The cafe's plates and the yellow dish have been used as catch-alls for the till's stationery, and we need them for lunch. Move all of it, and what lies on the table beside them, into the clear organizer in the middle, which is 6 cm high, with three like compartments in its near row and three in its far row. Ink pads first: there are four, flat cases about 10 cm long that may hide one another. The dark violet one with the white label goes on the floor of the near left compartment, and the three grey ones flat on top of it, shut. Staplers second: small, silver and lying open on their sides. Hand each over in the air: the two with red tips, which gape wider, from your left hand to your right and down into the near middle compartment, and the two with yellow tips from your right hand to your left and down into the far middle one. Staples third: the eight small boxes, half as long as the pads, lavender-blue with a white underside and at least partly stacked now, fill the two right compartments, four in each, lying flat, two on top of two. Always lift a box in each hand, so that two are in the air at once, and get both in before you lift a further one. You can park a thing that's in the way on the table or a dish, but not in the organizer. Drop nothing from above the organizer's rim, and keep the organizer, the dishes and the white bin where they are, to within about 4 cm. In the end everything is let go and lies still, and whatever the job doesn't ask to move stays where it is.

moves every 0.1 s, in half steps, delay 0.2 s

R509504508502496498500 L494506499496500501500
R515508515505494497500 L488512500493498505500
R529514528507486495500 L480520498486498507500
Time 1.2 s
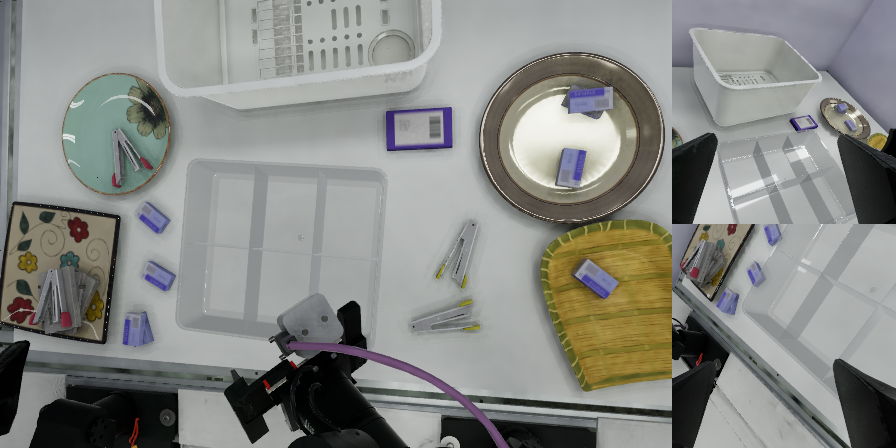C578 R455629220429545554570553548094 L400594233548487587580466450095

R540522536511482494500 L473524495484498511500
R550528545516472491500 L465530491476500516500
R552530547520462490500 L464538487472502519500
R553526551524454491494 L458554486463506523500
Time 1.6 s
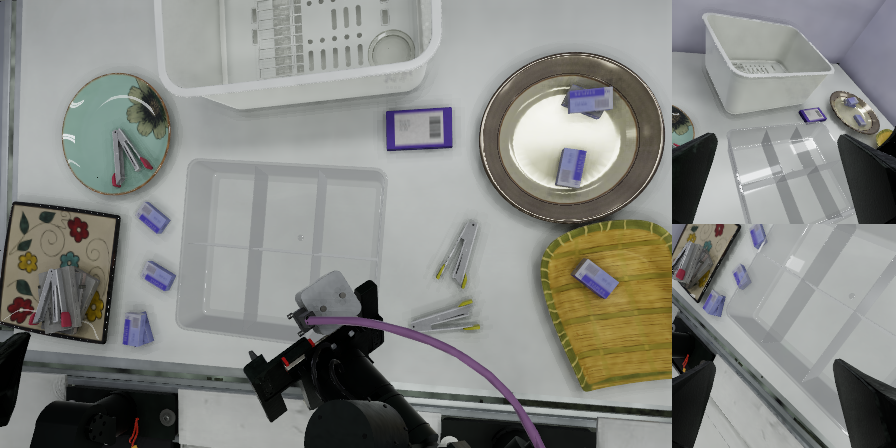C578 R462633227430547554572549550094 L395598233544496590583465458095

R555532554527448489494 L455568481456508526500
R562538559529442487493 L440590476445508532495
R567536564533436488500 L430604472436510536495
R569528573537432489495 L423618466429510539494
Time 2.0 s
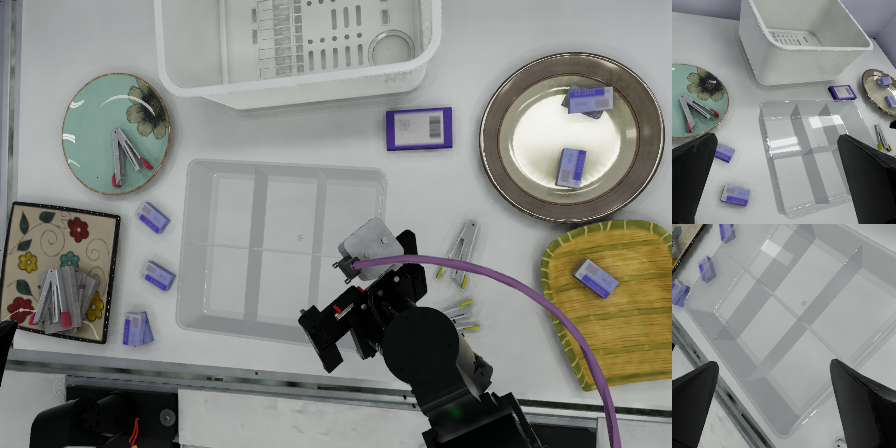C578 R473638238428549549569542560088 L385605234538515591589467469094

R571518575541430490500 L418624461425510540500
R567520571540430492495 L415626456424508542500
R567524562538432491500 L405620455425504548500
R565530554532436492500 L404610458431502549500
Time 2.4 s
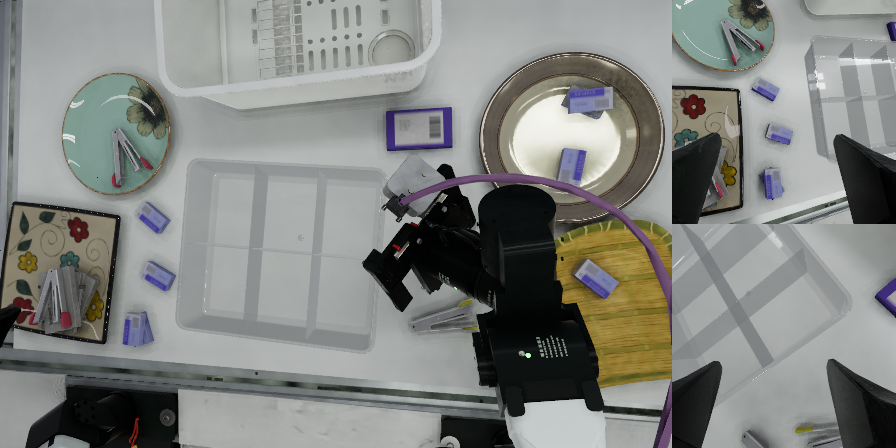C578 R489646255422551537554526580083 L370623232531557576594473482088

R562530547530440494500 L406600461435498548500
R559528540525444495495 L427584469444498544495
R556526534523448496495 L446574475453498540495
R543528531519452496495 L467558481464500529495
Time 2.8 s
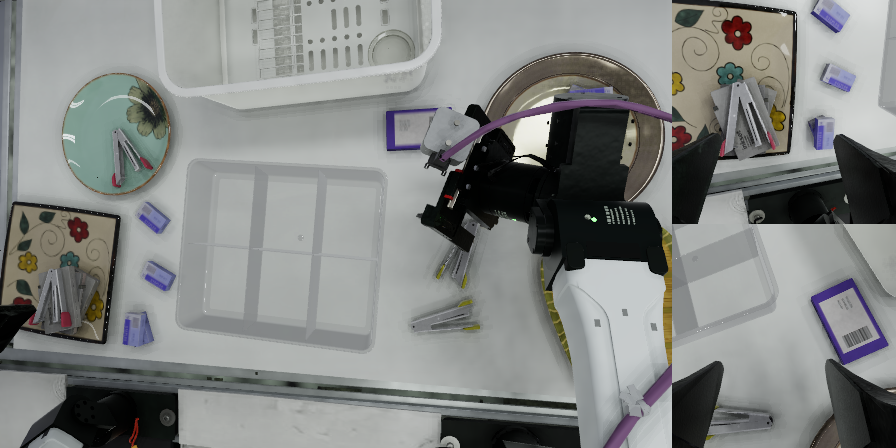C578 R500651267419553526537511592080 L358639228519582554598484490088

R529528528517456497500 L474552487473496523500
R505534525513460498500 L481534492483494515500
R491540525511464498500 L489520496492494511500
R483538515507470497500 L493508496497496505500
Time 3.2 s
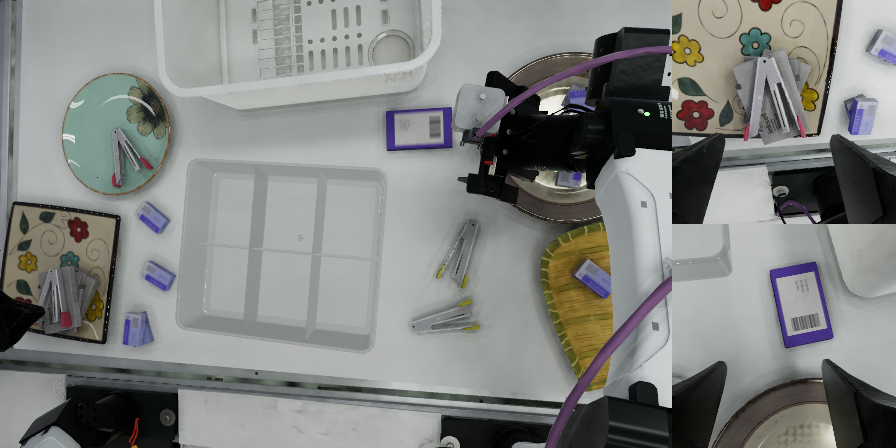C578 R509657278418555516517496598075 L353647226507592538599496490083

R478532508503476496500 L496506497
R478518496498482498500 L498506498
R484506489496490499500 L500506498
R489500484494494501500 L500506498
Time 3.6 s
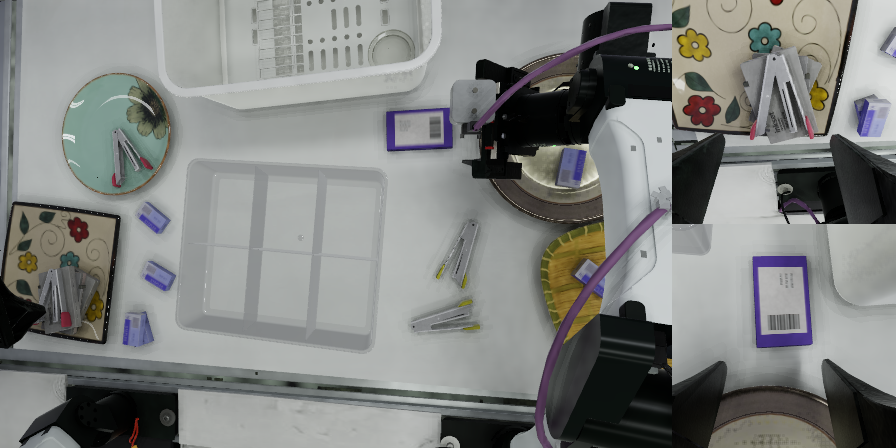C578 R508664284418556509503488599075 L352648226504593536600499492083

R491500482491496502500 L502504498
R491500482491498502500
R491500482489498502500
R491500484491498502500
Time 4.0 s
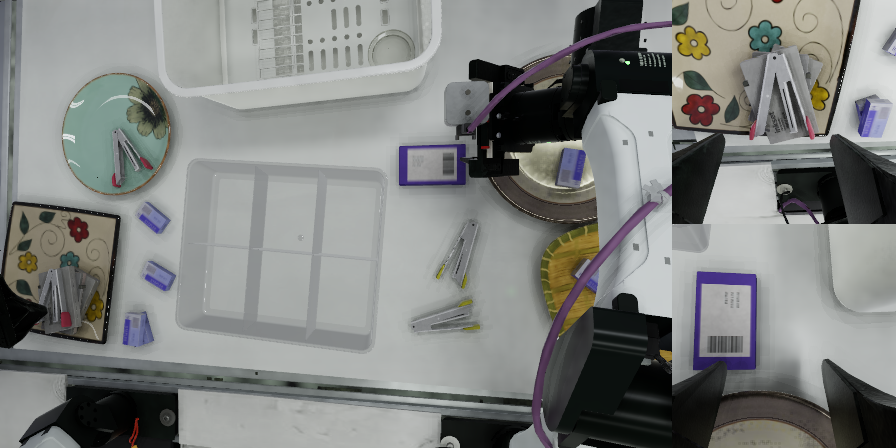C578 R508664284418557508501487599075 L352649226503593536600499492083

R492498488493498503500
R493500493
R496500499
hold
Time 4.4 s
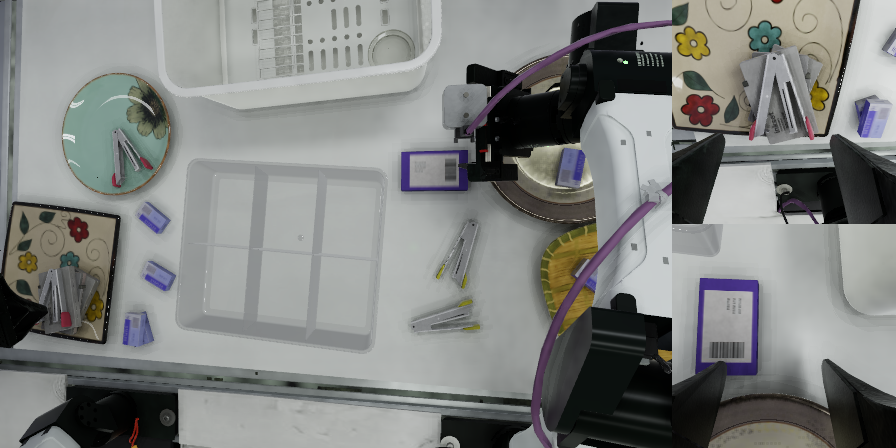C578 R507664282418557505500491600075 L352649226503593536600499492083

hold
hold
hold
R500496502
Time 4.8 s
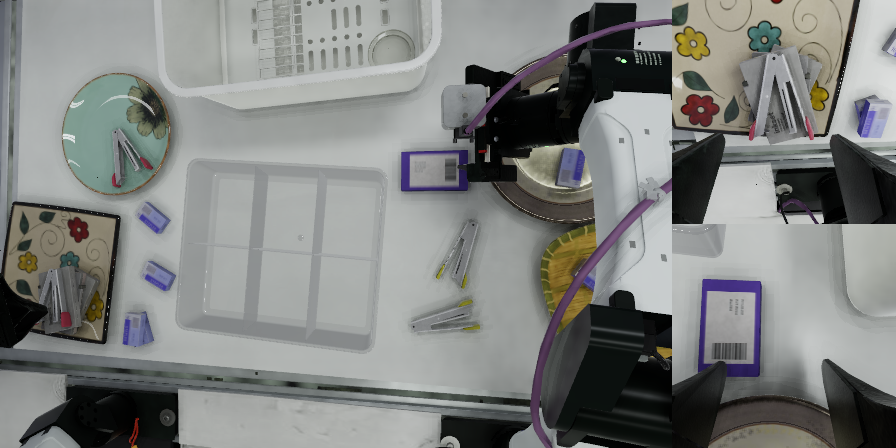C578 R507664282418557505500492600075 L352649226503593536600499492083

R497498495498502498500 L500512500496498499500
R493500486497502495500 L500524498494496499500
R487504465493504486505 L500544498490492498500
R482508445488506477505 L498560500486488497500
R479506443490506459508 L496564501486486497500
R478498457495508444500 L493564505486486497500
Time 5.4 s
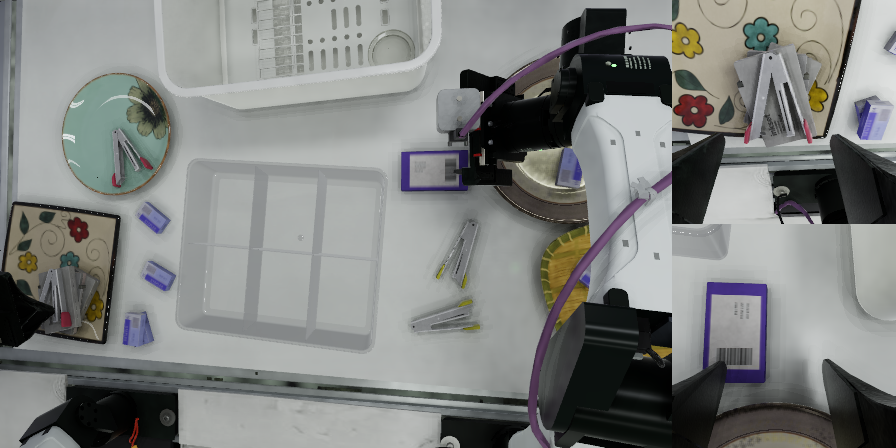C578 R504668277419559501500498600079 L353654225504595532600498494083

R484500480500508439500 L491548506490488500500
R491508492502510437500 L492536509494490501500
R503518505504512442500 L492520509498494502500
R513522507503514445500 L495510505
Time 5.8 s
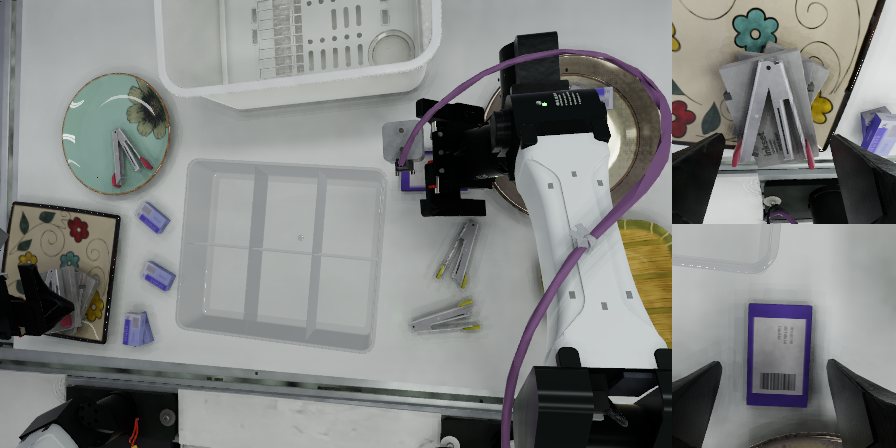C578 R498667271432573497497501600084 L353662224504596526600496499083

R519524508504512458500 L495506503
R520530510506512471500 L498504502
R524532511506510481500 L498504500
R523538509505510487500 L498504498
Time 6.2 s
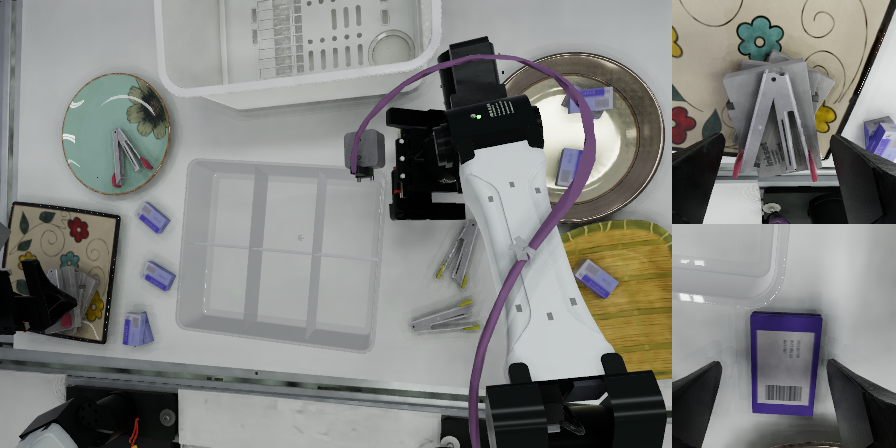C578 R495671270450587497498502600084 L353663225503596527600496501083

R517530505504508491500 L498504498
R515524505502508492500
R514518503502506492500
R514516503502506492500
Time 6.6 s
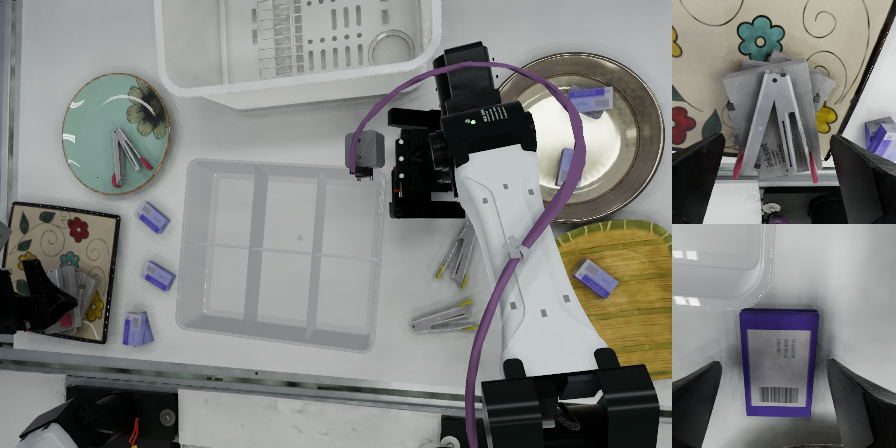C578 R496674271452588499499501600084 L352664225503597526600496501083

R514514501502506492500
R514514501499506494500
R513512498499504494500
R508506502
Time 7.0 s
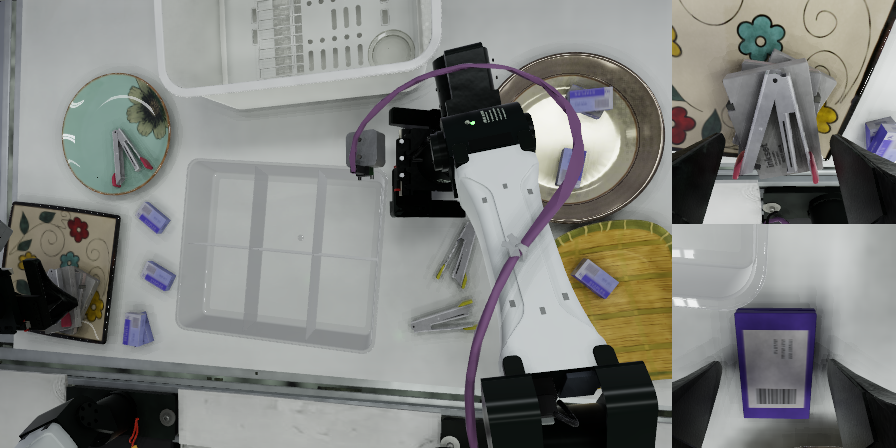C578 R497675271453589500500500600084 L352664225503597526600496501083

R506504501
R504502501
hold
hold
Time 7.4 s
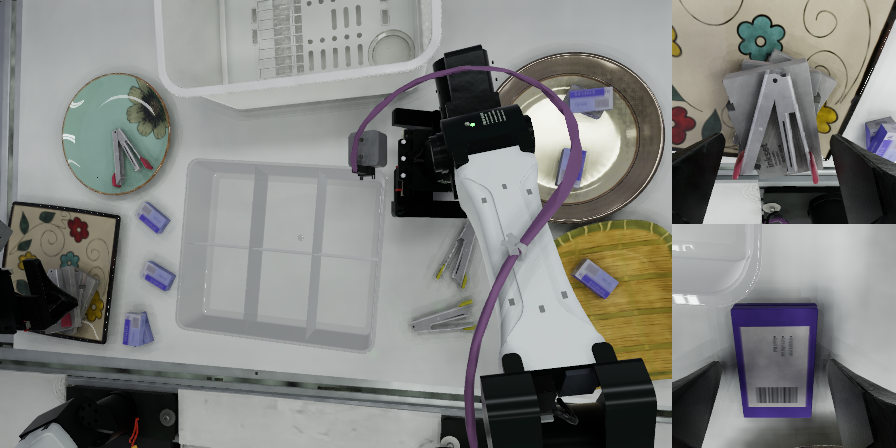C578 R498676271456590500502500600084 L352664225503597526600496501083

R500500498500500500463 L500500500500500500460
R500500498500500500463 L500500500500500500460
R500500498500500500473 L500500500500500500460
R501500496498500502491 L500500500500500500486
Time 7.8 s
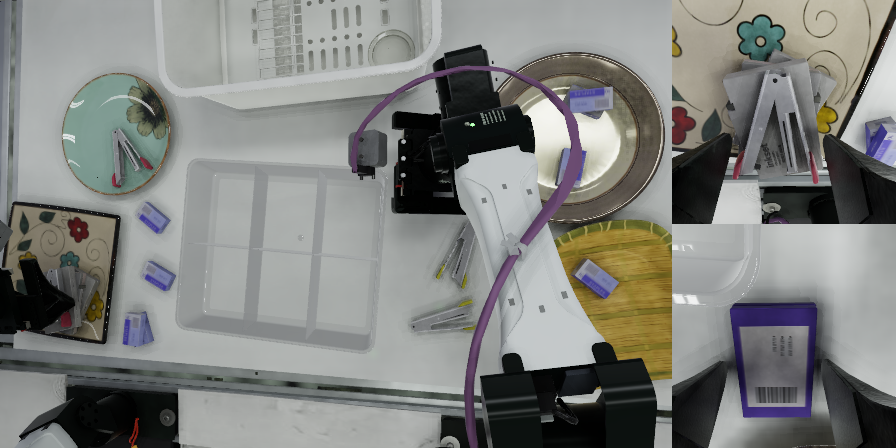C578 R498676272456590501502500600057 L352664225503597526600496502045

R501500496498500502491 L500500500500500500490
R499500496498500502491 L500500500500500500491
R497500495 L500500500500500500491
R499482494 L500486500
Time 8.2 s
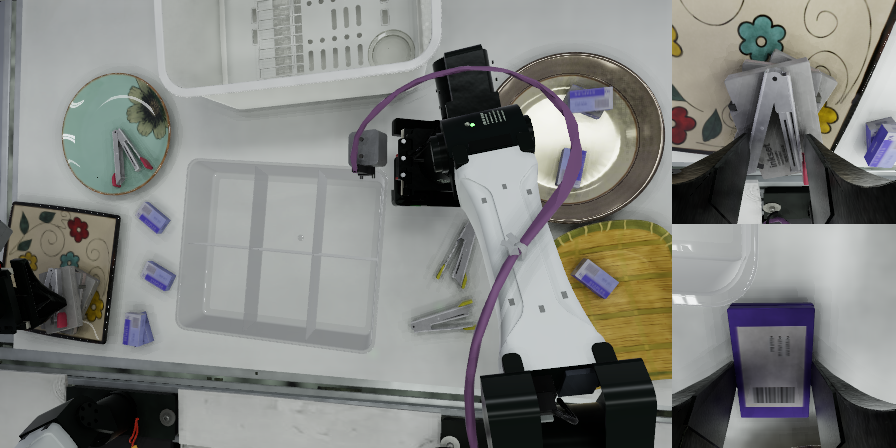C578 R498676272456590501502500600057 L352664225503597526600497502041

R502466492 L500472500
R504426489 L495452517
R505386483 L489432536
R484346476506512501490 L473444582506500501490
R463318472512526502490 L465468613506502501490
R415344455512552502490 L459494633506502501490
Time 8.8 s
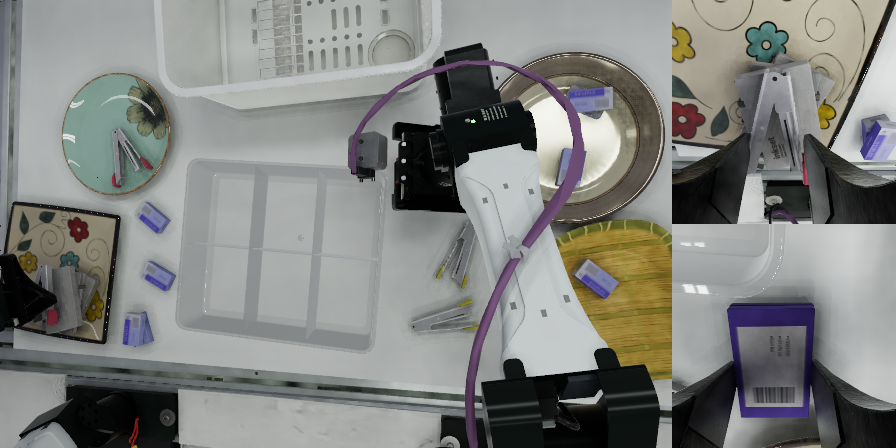C578 R498672269456590497502505600057 L351659229503596526600497502041

R373382442508574502490 L453500652510502502490
R346430433504592501490 L447496665517500505490
R341460440502606500490 L446490671521500506490
R347472457508618502490 L452496660521500506490
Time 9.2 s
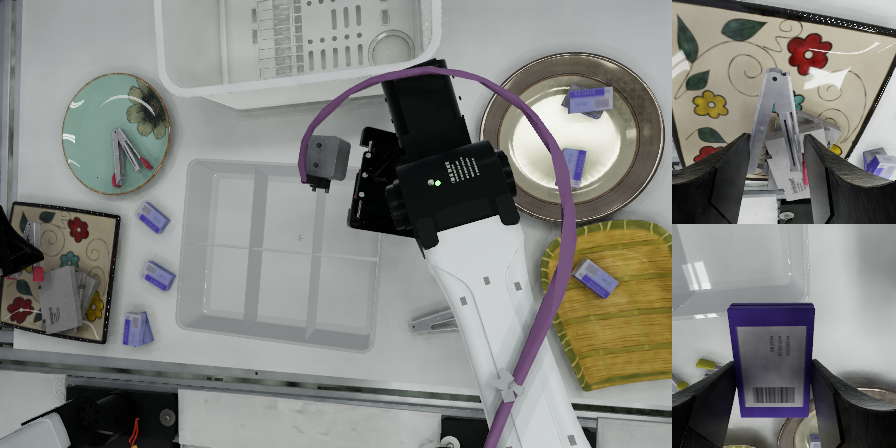C578 R483651258459591509525502597056 L344660249504597524600495500041

R351472472513624505490 L459504645519502506490
R348476474517628505490 L468510620517502505490
R346480475517630507490 L474510601515502505490
R348488484519624508490 L480502580514502503490
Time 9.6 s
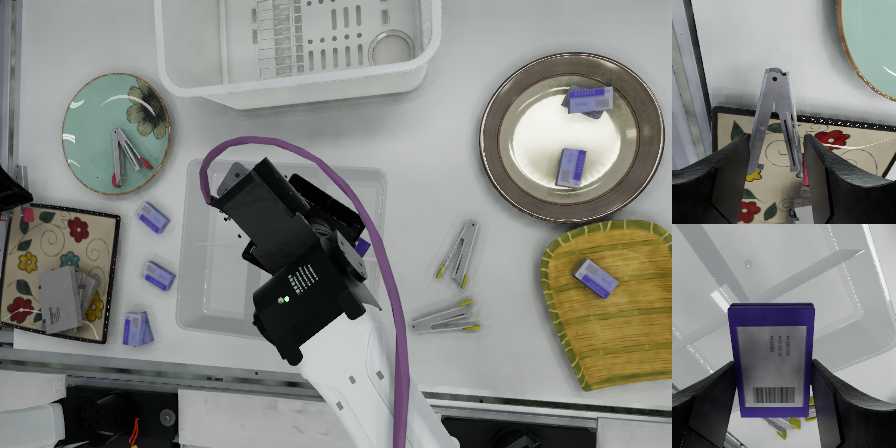C578 R462652247470593521560501580056 L338663268503596529600497500041

R360496484519620508490 L485496566514500503490
R389498484517608505490 L490486549512500502490
R409496486516596503490 L495482536512500502490
R434492493516580503490 L498480528510502502490
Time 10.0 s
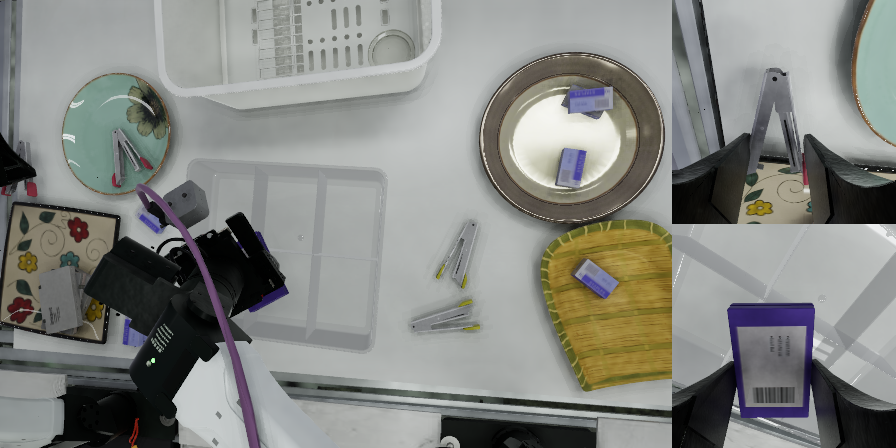C578 R438654239486593535591498542056 L335667277502595531600498500041

R452490496514566503490 L497480524510502502490
R471488500514550501490 L497478524510502502490
R481484502514538501490 L497480524510502502490
R485484503512528500490 L500480522510502502490
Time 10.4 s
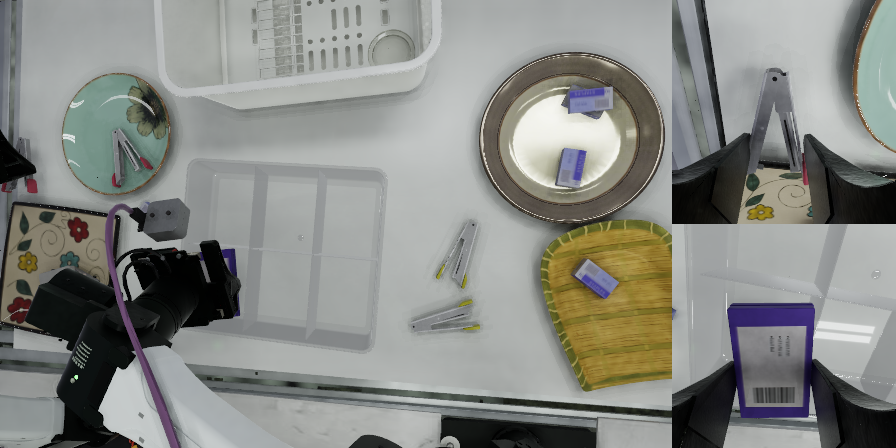C578 R425657234500592539600498505056 L335667278502595532600498500041

R483482503512524500490 L501486516506502501490
R486482507512516500490 L503494507
R492482509512510500490 L502496502
R500480510513506498490
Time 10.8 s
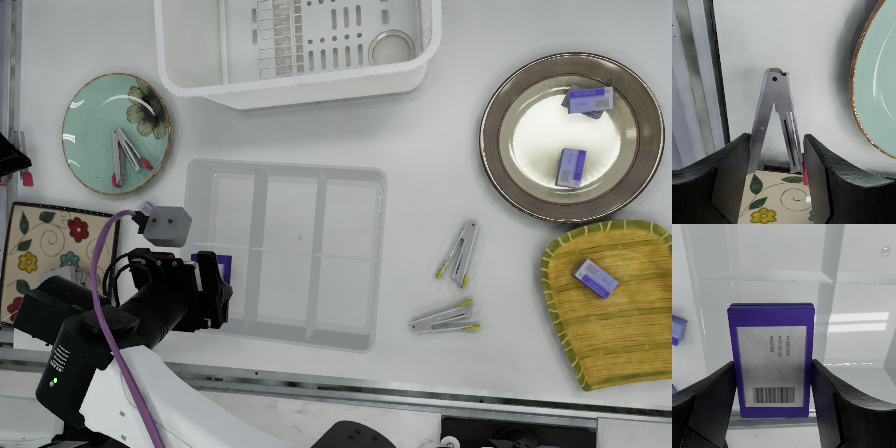C578 R422658233505592539600497494056 L334665281501594535600499499041

R500478512513504498490
R495478513514502501490
R495478513514502501490
R496482511512500500490
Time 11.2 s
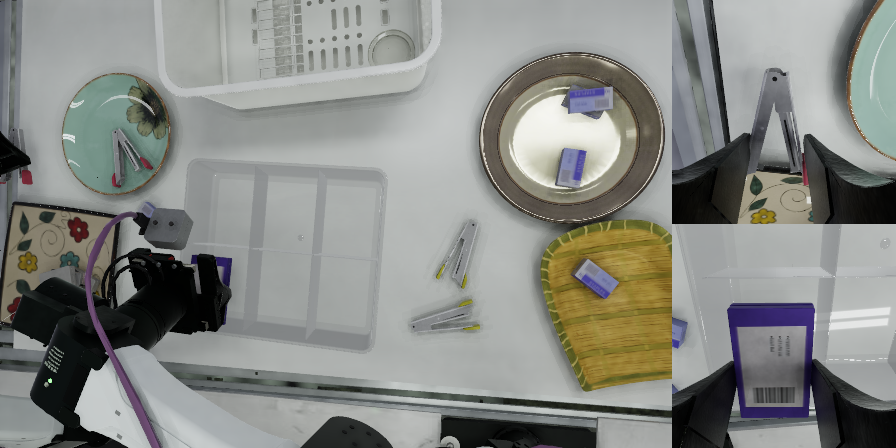C578 R422658233507592539600496491056 L334665282501593536600499499041

R494484509508500502490
R496488507
R499496504
hold
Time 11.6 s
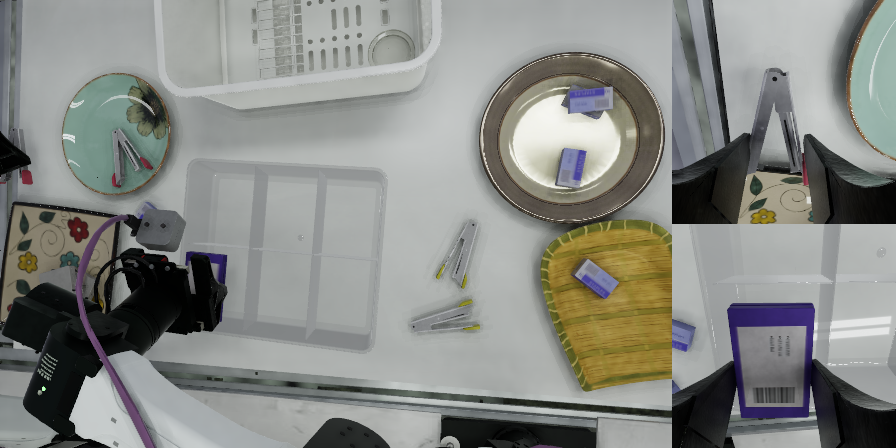C578 R421655234506590544600498491056 L334665282501593536600499499041

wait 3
R500514500 L500516498
R500526500 L500532498
R500548500 L500556498
R500568500 L500578498
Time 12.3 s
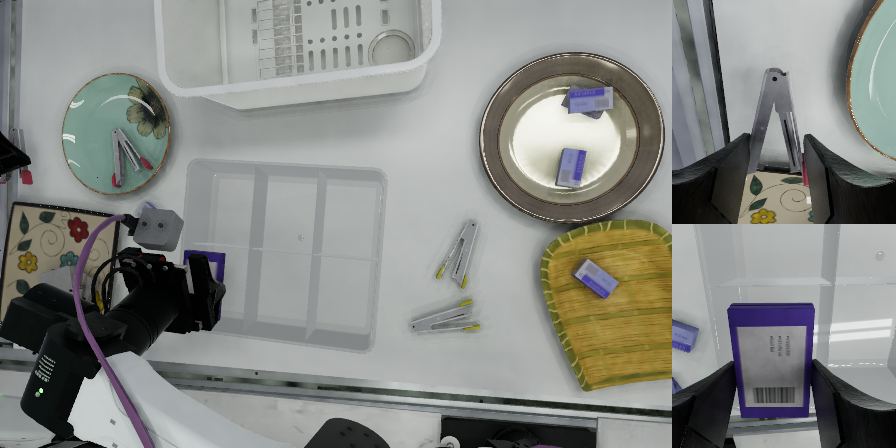C578 R422655235507589544600497491056 L334665282501593536600499499041

R498576502 L501582496
R491576504503500507490 L500570500
R486560507504500511490 L499542506
R482546509506500511490 L496522507
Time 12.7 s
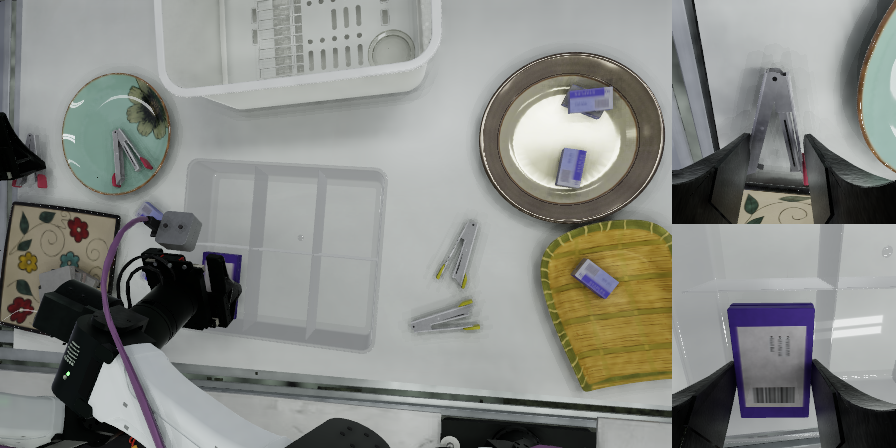C578 R424666233511590543599492491056 L335673281502594534600498499041

R482522511506498511490 L497514505
R486508509504498509490 L500514502
R491502506503498507490 L502514498
R493500507503498507490 L503516496
